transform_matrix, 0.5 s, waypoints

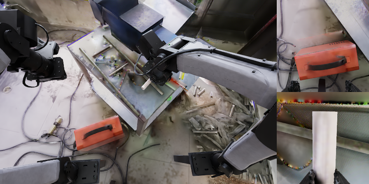R 349 -53 98, 33 1 -94, -65 -73 -23, 16. L 327 309 160, 28 3 -96, 9 -100 0, 39. Camera 48 44 591, 42 -5 -91, -6 -100 3
right matrix: 0.685 -0.648 0.333 0.349 -0.688 -0.725 0.006 -0.053 0.238 -0.233 -0.943 0.098; gripper: 0.016
left matrix: 0.957 0.088 0.278 0.327 0.084 -0.996 0.027 0.309 0.279 -0.002 -0.960 0.160; gripper: 0.039

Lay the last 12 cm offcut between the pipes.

right matrix: 0.570 -0.790 0.225 0.351 -0.793 -0.601 -0.099 0.019 0.214 -0.122 -0.969 0.070; gripper: 0.000
left matrix: 0.956 0.090 0.280 0.328 0.087 -0.996 0.021 0.309 0.280 0.004 -0.960 0.160; gripper: 0.040
